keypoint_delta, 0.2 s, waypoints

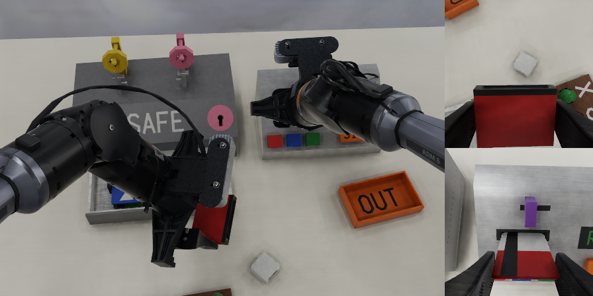R 119 612 472, -2 83 56, 100 -1 5, 47. L -13 574 272, 52 85 2, -18 13 -97, 63. Camera 729, 0 84 55, 100 0 0

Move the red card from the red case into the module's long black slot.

R500514510543499503454500498 L500500500508495540493506460
